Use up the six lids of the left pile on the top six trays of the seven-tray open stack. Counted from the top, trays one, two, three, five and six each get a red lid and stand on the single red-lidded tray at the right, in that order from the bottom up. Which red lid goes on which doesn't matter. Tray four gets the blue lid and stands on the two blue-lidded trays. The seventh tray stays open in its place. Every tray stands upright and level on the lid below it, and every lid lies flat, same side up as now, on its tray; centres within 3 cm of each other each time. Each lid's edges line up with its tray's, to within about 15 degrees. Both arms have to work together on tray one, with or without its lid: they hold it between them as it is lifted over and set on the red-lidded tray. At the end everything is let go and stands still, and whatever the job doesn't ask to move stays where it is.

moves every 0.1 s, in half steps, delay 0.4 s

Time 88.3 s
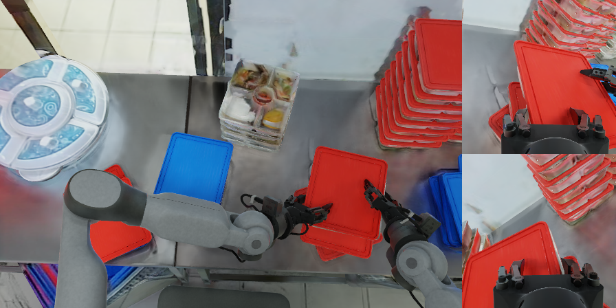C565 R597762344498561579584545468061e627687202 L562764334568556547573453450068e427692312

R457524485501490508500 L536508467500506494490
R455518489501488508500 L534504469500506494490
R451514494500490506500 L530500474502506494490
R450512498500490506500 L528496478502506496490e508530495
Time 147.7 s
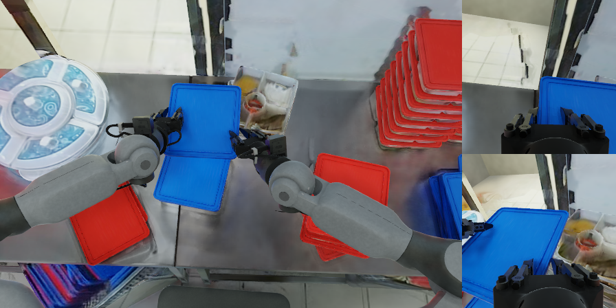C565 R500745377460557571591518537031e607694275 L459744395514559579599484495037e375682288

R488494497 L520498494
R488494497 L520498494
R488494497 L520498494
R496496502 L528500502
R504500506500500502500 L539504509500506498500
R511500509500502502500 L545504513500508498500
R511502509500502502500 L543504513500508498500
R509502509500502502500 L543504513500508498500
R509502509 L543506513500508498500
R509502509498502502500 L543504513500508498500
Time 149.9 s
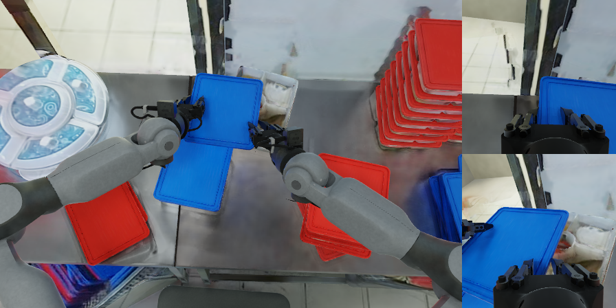C565 R514749386466558574594519528031e609695272 L474749408521559578598484486037e388684299

R509500511 L541506511500508498500
R511500511500502502500 L543506511500508498500
R511502511 L543506511498506500500
R511502511498502502500 L543506511498506500500
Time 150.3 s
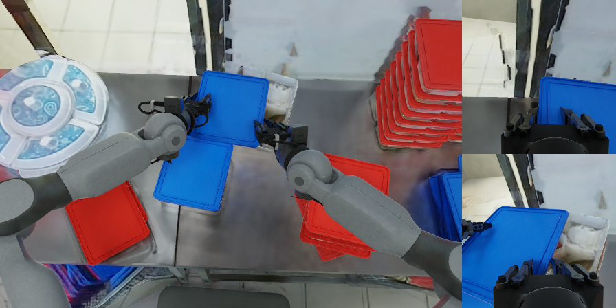C565 R518751389469559575595519525031e609694272 L479750412523559577597484483037e393685301

R511502511500502502500 L543504511500508498500
R509502511500502502500 L541506511500508498500
R509502511500502502500 L541506511500506498500
R509502511500502500500 L541508511500506498500
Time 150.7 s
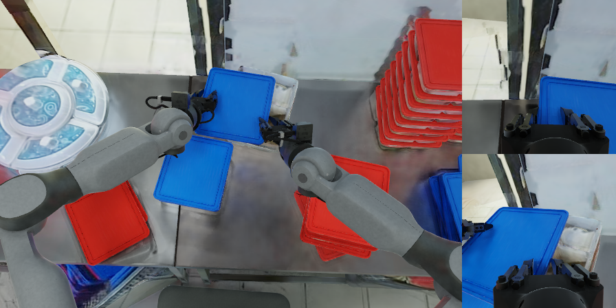C565 R522752392471559575596519523031e609694272 L484752415525559577597484481037e397686304

R509502511500502500500 L541508511500508498500
R509502513500502502500 L539506511500508498500
R507502511 L539506509498506500500
R507504511500502502500 L539508509
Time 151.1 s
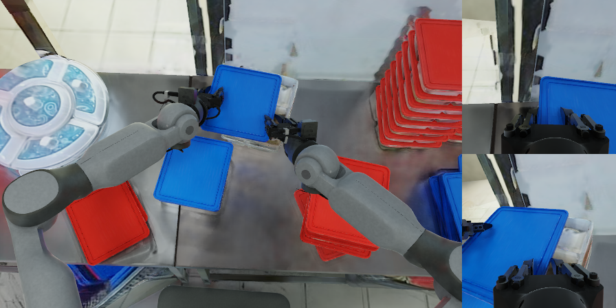C565 R526753394473559576596518520031e609695272 L489753419527559576596484478037e402687306

R509504513 L541508511500506498500
R509504513500502502500 L541510511500508498500
R507502511 L539512511498508498500
R507502511500502502500 L537510509
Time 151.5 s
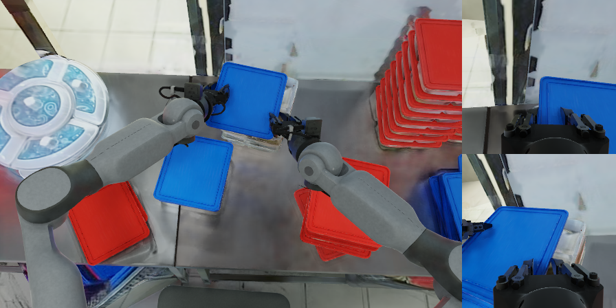C565 R530754397475559577597518518031e609695272 L493754422529559575596484476037e407688308

R503510508 L533516505
R500518506 L530522502500504500500
R498524506 L528528502
R498524506500500502500 L528528502500506500500
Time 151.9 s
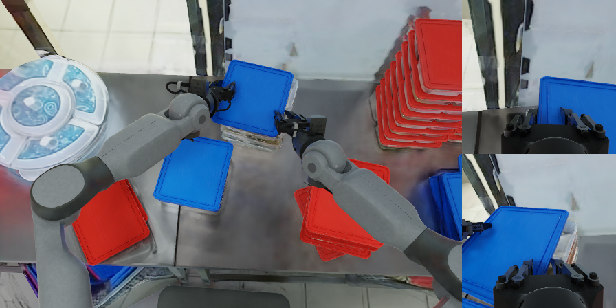C565 R534756399477559577597518515031e609696272 L498756426532559574595483473037e413689310

R494514504 L524518498
R490512499 L516516497
R492514499 L514518497
R499512492 L506518500
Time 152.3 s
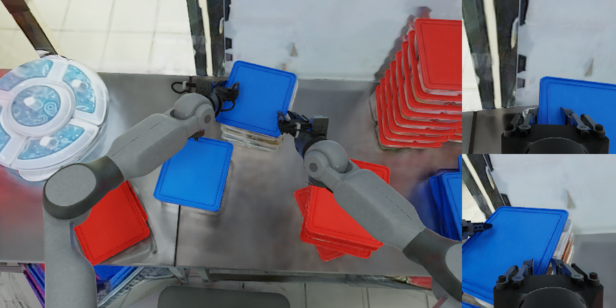C565 R536760401478559577597519514031e609697272 L501760428532559574595484472037e417692310

R507504489 L500510502
R511494491500500500540 L494500504500500500540
R517492493500500500540 L486496505500500500540
R506494498497500508540 L494498504495498492540e494514498
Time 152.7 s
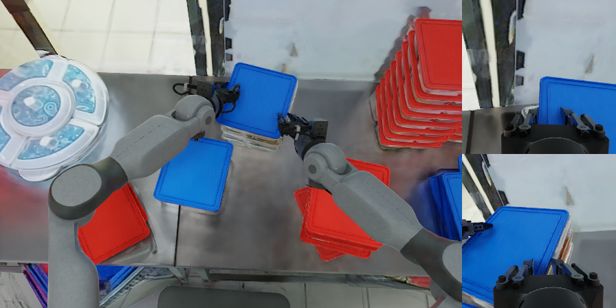C565 R536763401478559577597519514031e609698272 L501763429533559574594484471037e419693311

R496498500493502515527 L502498506493494485522e498520498
R490498505493502517516 L512502503490494481511
R486500503493500519507 L512504503491494483500
R486502503494500521500 L514502503488494481500
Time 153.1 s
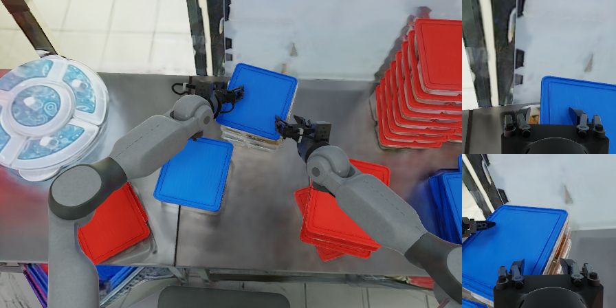C565 R538763399476560577597520514066e610698270 L501764429535559573594482470072e418694311

R488502503492502521500 L520504500488494479500
R488502503490502521500 L516502505488492479500
R484498503492500521500 L516504503488492479500
R492508503497500512500 L510510503493496487500
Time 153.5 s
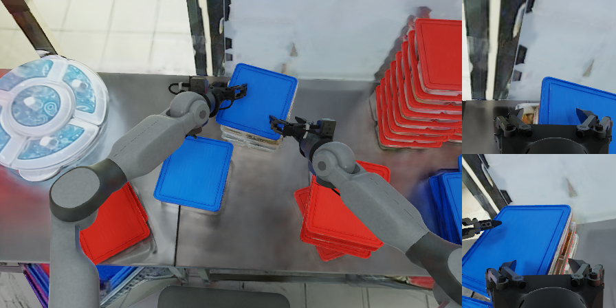C565 R535763399469560574594533512087e610699270 L502764429539559570592468476088e418698310

R500520502 L504522502
R494520502 L508520497
R486514503 L516514495
R481506508498500500485 L519508492500500502485
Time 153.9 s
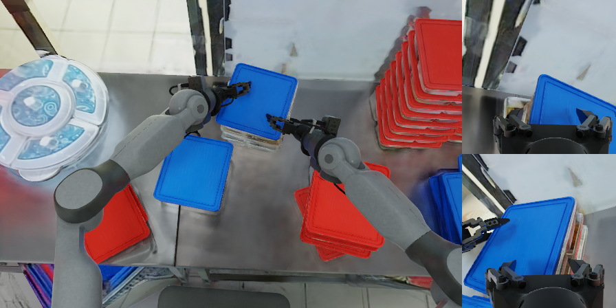C565 R532764399461559570588546510087e610700270 L505765430544559567587454483088e420701310

R483504509498500500485 L519508492500500502485
R483500509500500502480 L519504490500500500480
R481498510500500502488 L519504486500500500488
R479496508500498502485 L521502482500502500485
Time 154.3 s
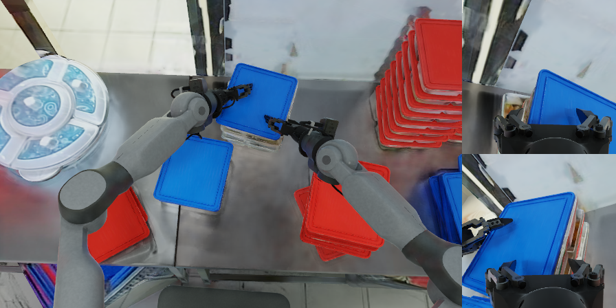C565 R531767400461559570588547509085e609702271 L507768429545559567587453484086e421702310

R475496508500498500487 L530502478498504500486
R478486504500498500485 L536494477498506498484
R480476500500496502485 L538484477498508498490
R473446492 L532452467498508498490
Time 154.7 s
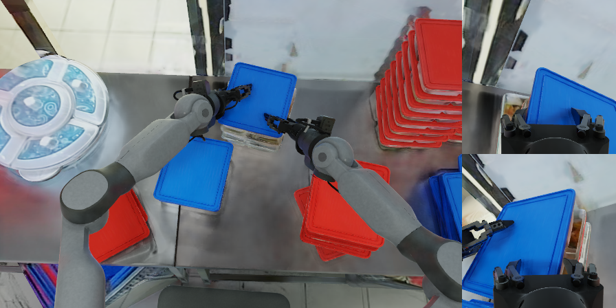C565 R530768402462560571588547508071e607702273 L507768429543558569587454485072e422703310

R465412487 L525420464498508496490
R444400474506494504487 L510412451500506496487
R429410459506492504490 L499426436502506496490
R426430452504492504490 L499448430500508496490e430490479
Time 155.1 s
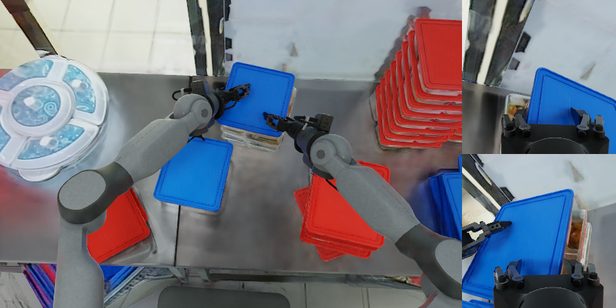C565 R529767402463561570589546507069e607701274 L506767429541559569588455486070e419702310

R430434457504492506490 L505452433500508496490e442492480
R450450476504494506490 L525468454500508496490
R465464491504494504490e498484504 L540484469500508496490
R472472496504494504490e498486504 L546492476500508496490
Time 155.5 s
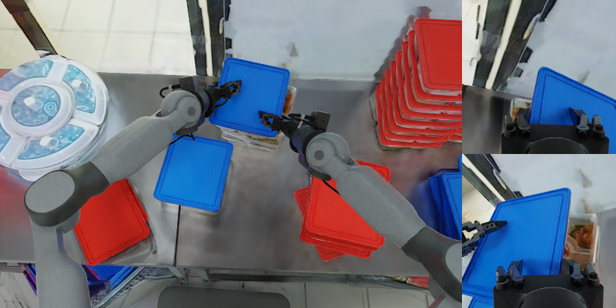C565 R524755396463562570589545507065e608697273 L498753422540560570588455488066e407696308

R470474498504494506490 L544492476500508496490
R470476498504494506490 L544494476498508496490
R468476498504494506490 L544494476498510496490
R468476496502494506490 L544494476498510496490
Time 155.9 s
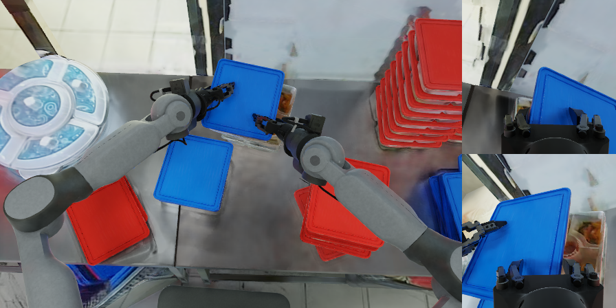C565 R520751392463562569589545508064e609696272 L494749418540559570588455488066e400695305

R470476496502494506490 L544492476500510496490
R470474498504494504490 L544492478500508496490
R470474498504494504490 L544492478500508496490
R470476498504496504490 L544494476500510496490
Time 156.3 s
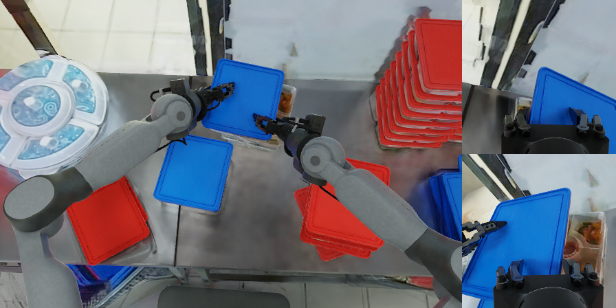C565 R520751392462561569589545508064e609695272 L494749418539559570588455489066e400695305

R470476498504496506490 L544494476500510496490
R470476498502494506490 L544494476498508496490
R470476498502494504490 L544494476498508496490
R470476498504494504490 L544494476500510496490
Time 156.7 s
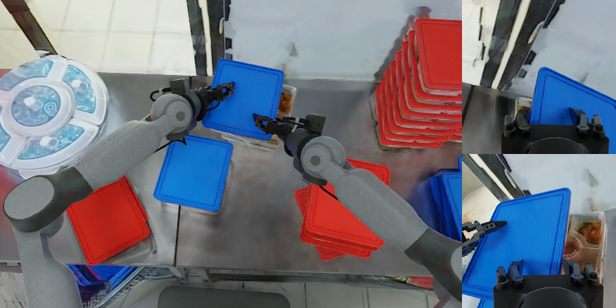C565 R520751392463561570589545508064e609695272 L494749418540559570588455488065e400695305

R470476498504494504490 L546492478500510496490
R470476498504494506490 L544494478500510496490
R470476498504494506490 L544494476498508496490
R470476498504494504490 L544494476498508496490
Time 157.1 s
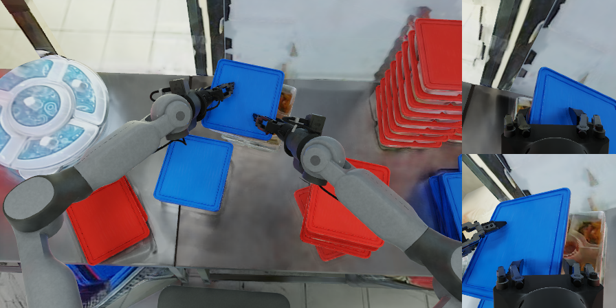C565 R520751392463562569589545508064e609695272 L494749418540559570588455489065e400695305

R470476496502494504490 L544494476498510496490
R470478496502494504490 L546494476500510496490
R468476498504494506490 L546494478500510496490
R468476498504494506490 L544494478500508496490
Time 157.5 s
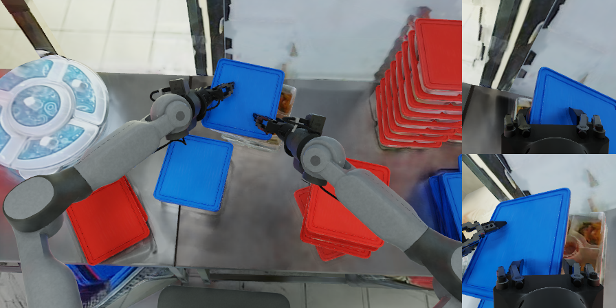C565 R520751392462561570589545508063e609695272 L494749418540559570588454489065e400695305

R468476498504494506490 L544494478500508496490
R468476498504494504490 L544494476498508496490
R468476496502494504490 L544496476498510498490
R468476496502494506490 L546494476500510498490
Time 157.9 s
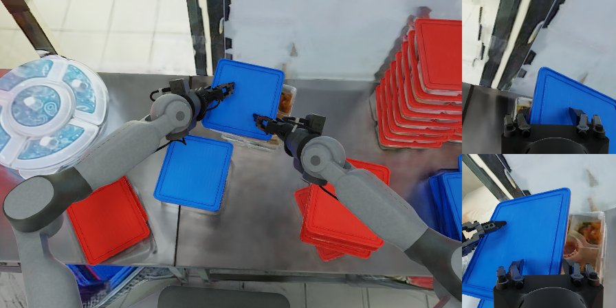C565 R520751392463561569589545508063e609695272 L494749418540559570588454488065e400695305

R468476498504494506490 L546494478500510496490
R470476498504494506490 L546494478500510496490
R470476498504494504490 L546494476500508496490
R461478491504494504490 L538498469498508496490
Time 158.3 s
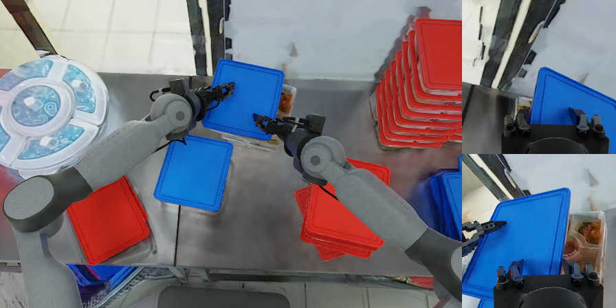C565 R520751392463562569589545508063e609695272 L494749418540559570588454489065e400695305

R452482482504494506490 L529500460498508496490
R446484476502494506490 L523502454498508496490
R448486474502492504490 L527504454500508496490
R452484478502492504490 L529502458500510498490
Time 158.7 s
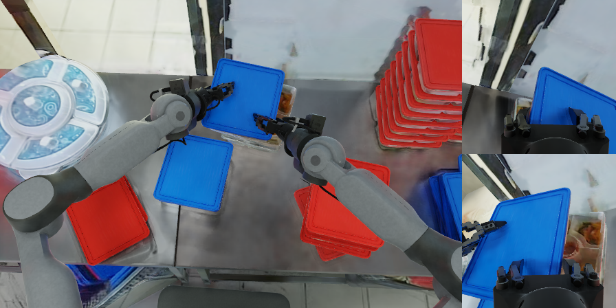C565 R520751392463561570589545508063e609695272 L494749418540559570588454488065e399695305

R450486478502494504490 L529504456498510498490
R448486476504494504490 L527504454498510498490
R448486474504492504490 L524504452498508496490
R448488474502492504490 L526506452498508496490
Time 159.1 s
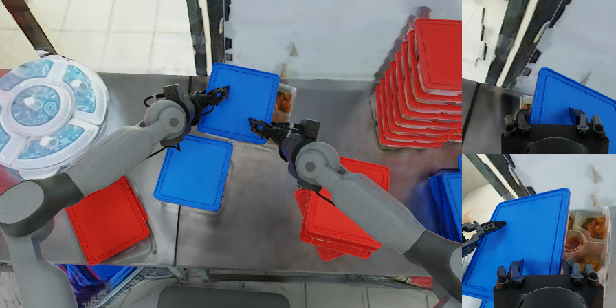C565 R516751389462561569589545508063e609695272 L490750415539559571588454489064e395695302

R452486478502492506490 L531504455498510496490
R450486478502492506490 L529502458498510498490
R448486476502492504490 L527502456500508498490
R448486474504492504490 L526502452500508496490
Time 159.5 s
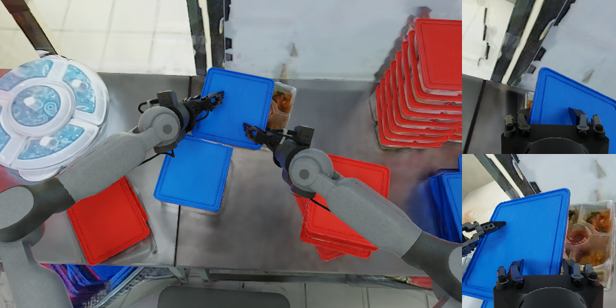C565 R513753385462561569589545509063e609696272 L486751411539559571588454490064e390696300

R446486472504492504490 L526504452498510496490
R450486476502494504490 L531504455498510496490
R450486476502492506490 L531502455500510496490
R448486474502492506490 L528502454500510496490
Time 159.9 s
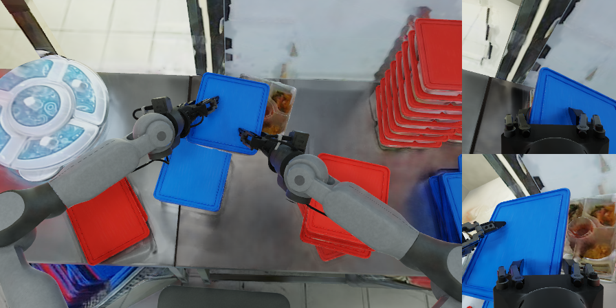C565 R509754382461561569589545509062e609697272 L482752407538559571589455491064e386696297

R446486474502492504490 L526504452498510496490
R446484474504492504490 L528502454498510496490
R450484476504492506490 L531502455498510498490
R450486476502492506490 L533502455498510498490
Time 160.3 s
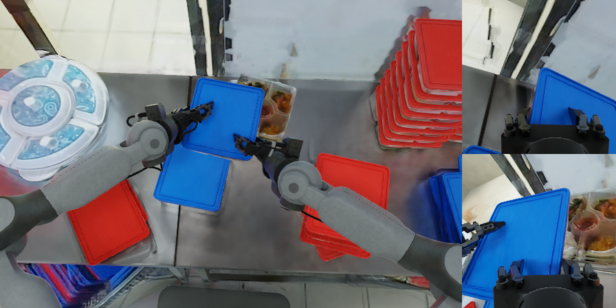C565 R506755378461561569589545510062e608697273 L478753403538559572589454491063e382696294

R448486474502492504490 L530502453500510496490
R446486472504492504490 L528504452500510496490
R448486472504492504490 L528504452498510496490
R450484476504492504490 L533502455498510496490
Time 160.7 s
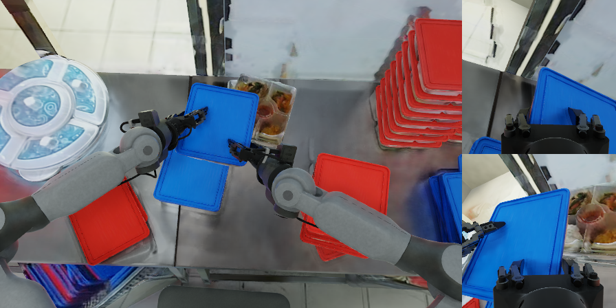C565 R502756374461561569588546510062e608698273 L474754400537559572589455492063e378696291

R450484476502492504490 L533502455500510496490
R448486472502492504490 L530502453500510496490
R446486472504492506490 L528502452498510496490
R446486472504492506490 L528502452498510496490
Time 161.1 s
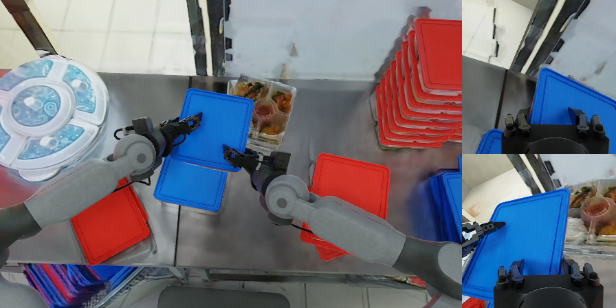C565 R498757370460561568588545510062e607699274 L470756396536559572589455492063e374696287

R450486474502492504490 L533502455498510496490
R450486474502490504490 L535502455500510496490
R448486474504490504490 L532500453500510496490
R446486470504492506490 L530502452498510496490
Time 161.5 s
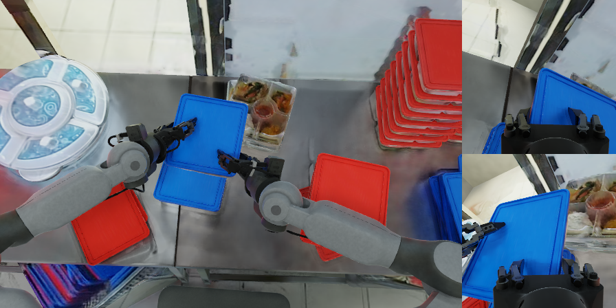C565 R494758367460561568588546511062e606700275 L466757392535559572589455493063e371697283

R446486470502492506490 L530502452498510494490
R450486474502492504490 L535500455500512494490
R450486474504492504504 L535502457500512496504
R450488474504492506500 L535504455500510496500
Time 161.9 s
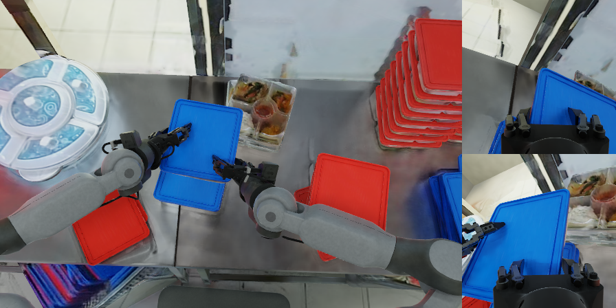C565 R491759363460561568588545511062e605700276 L463758388535559573589455494062e367697280

R448492472502490506490 L532508453498510494500
R448492472502490504490 L532508453498510494500
R450488476504492504504 L537502457500512494500
R454494477504492506500 L541508461500512496500
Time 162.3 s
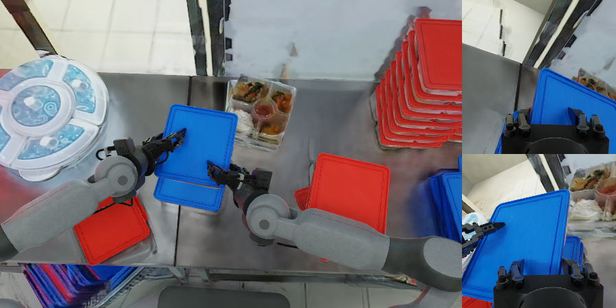C565 R487761360460561568588545512061e603702278 L459759384534559573589455494062e364697276

R456502479504492506490 L543516463500512496500
R456508481504492506490 L543522463498512494500
R456508481502490504504 L541522463498512494500
R459504483502490504500 L543520465498510494500
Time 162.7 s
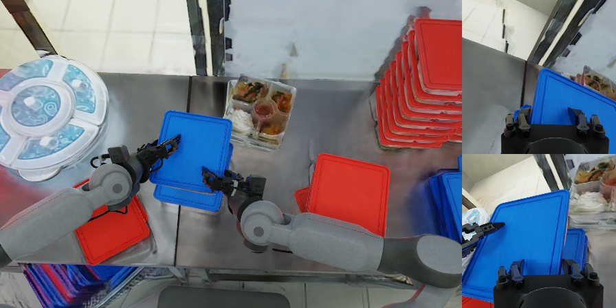C565 R484763356459562567588545512061e601703279 L455762381534559573589455495062e362697272

R461504487504492506490 L546520468500510494500
R461508487504492506490 L548522470500512494500
R461508489502492506504 L548524470498512494500
R463506491504492506500 L548520474500512494500
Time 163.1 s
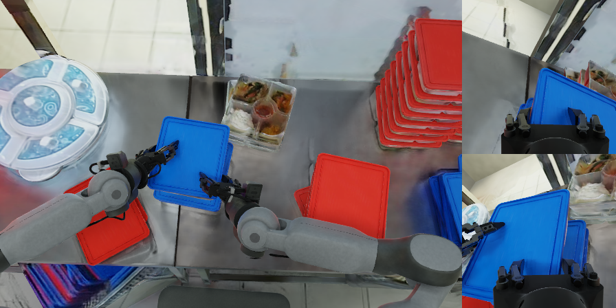C565 R482769354459562567588545512061e600706280 L453767379533559573589455495062e361698270

R465502493504492506490 L552516476500512494500
R467500493504492506490 L554514476498512494500
R469496494504494506504 L553510480500512494500
R473498490502494506500 L552510478500512494500
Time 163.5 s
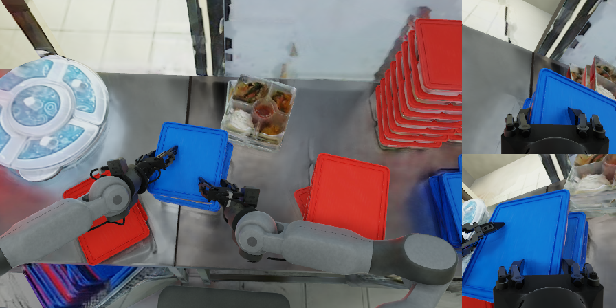C565 R481774353459562567588545513061e599708280 L452773377533559573589455496062e361699270

R483498483500494504517 L543506483498512496517
R494498476500492504517 L533504487498512496517
R502498476500494502512 L524502494498510496512
R519496486500498502512 L496500500498504498512
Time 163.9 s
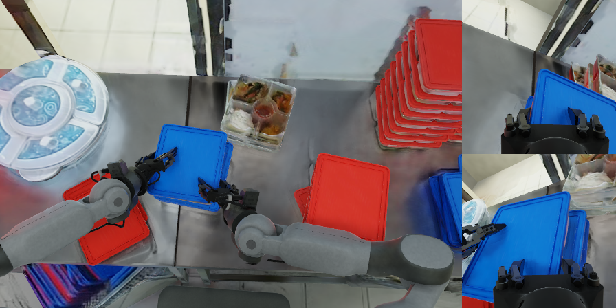C565 R480776353458560568588545514061e599709280 L451776378533559574589455495062e361700270

R527496492500500500510 L478498506500500500510
R524498498500502500508 L479498508500498500507
R512478499 L488480505
R508458499 L492458503
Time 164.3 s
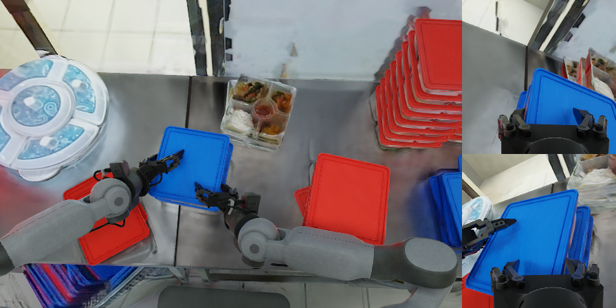C565 R480776350454559567587547517078e601709278 L455776376539559571588453490080e361700270

R504418504 L494420504
R502394506 L500398504
R499420508 L504426504
R498464506 L504472502
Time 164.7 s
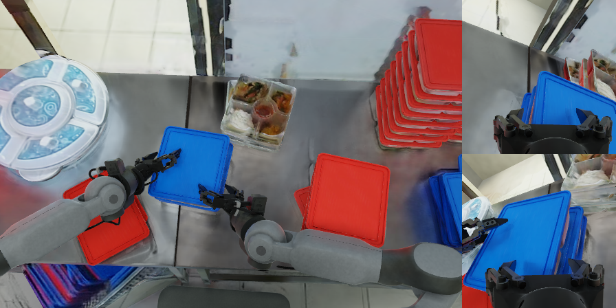C565 R483774348455560566587547516087e604708276 L452774377539559571588453491088e360699268

R502496500 L500502498
hold
hold
hold
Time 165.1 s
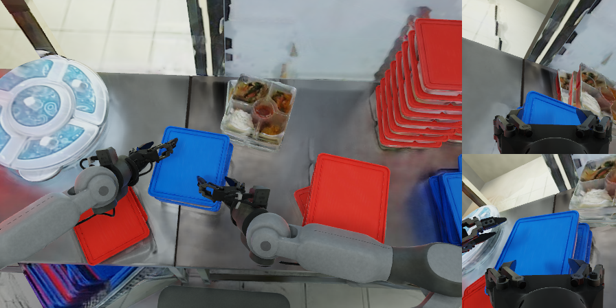C565 R484760349455559567586547517087e605702275 L452760377539558571588453491088e358695266

L488506499500498502500e498498496
L454512500503494508500e491490483
L408520497503488516500e481482465
L365528492504482524500e474476448
L334532481506478528500e470476430
L313536462504474528500e469478414
L305542443502470526500e472486402
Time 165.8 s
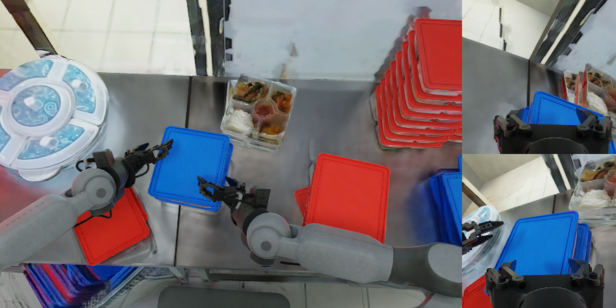C565 R484759349455559567587547517087e606702275 L445761377534559573590457493088e357694263

L312546424502468524500e476496396
L328554405502470520500e483510389
L355560393501472514500e491522386
L389566386499472508500e500534392
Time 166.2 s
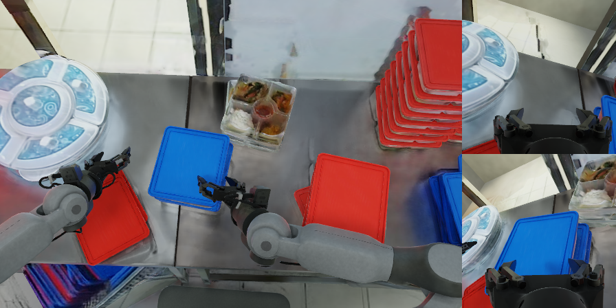C565 R484759349455559567587547517087e606702275 L409768372509561579596475508088e351690248

L431574387498474502500e508554399
L470574396500480498500e515560411
L501566414500484494500e520560424
L521560428499488492500e521558440
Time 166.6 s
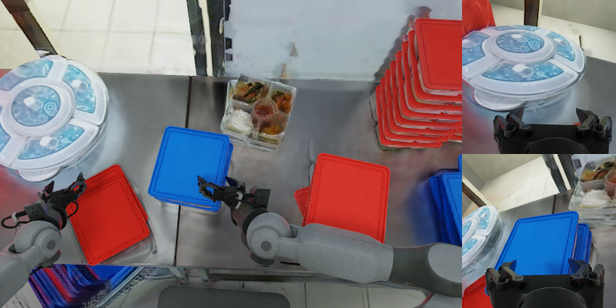C565 R484759349455559567586547517087e606702275 L375779353483559579595488529088e348692225

L534546449501492490500e521550454
L533536463501494492500e518540469
L523518482502496496500e511524483
L511506493e504510494
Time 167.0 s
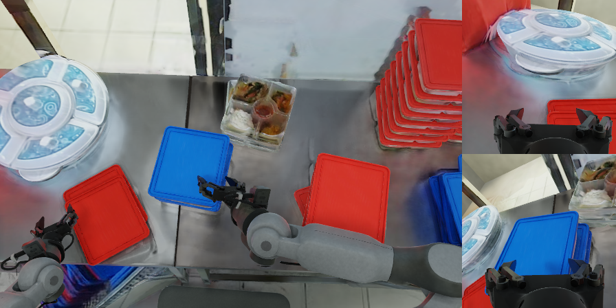C565 R484759349455559567586547517087e606702275 L368793333473560575590487542088e351703208

hold
hold
hold
hold
